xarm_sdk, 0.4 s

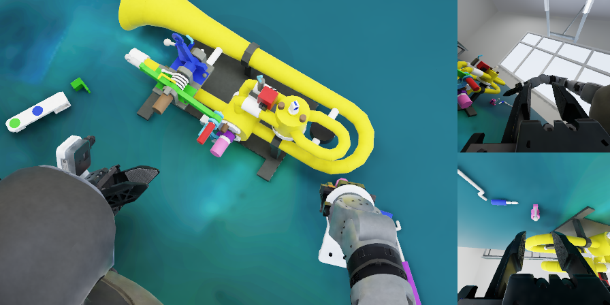R 322 -232 83, 51 10 -86, -19 98 0, 40. L 192 27 200, 42 -75 52, -79 -1 61, 32. Camera 6 -175 949, 33 14 -93, 40 -92 0
right.set_servo_cartesian([321.9, -231.5, 82.6, 179.8, 31.0, -169.2])
right.set_gripper_position(410)
left.set_servo_cartesian([191.5, 27.4, 200.2, 49.6, -36.6, 56.0])
left.set_gripper_position(334)

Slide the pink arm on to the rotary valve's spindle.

right.set_servo_cartesian([320.8, -234.1, 73.8, 179.7, 30.5, -170.7])
right.set_gripper_position(413)
left.set_servo_cartesian([191.7, 27.2, 200.0, 49.6, -36.6, 56.0])
left.set_gripper_position(328)
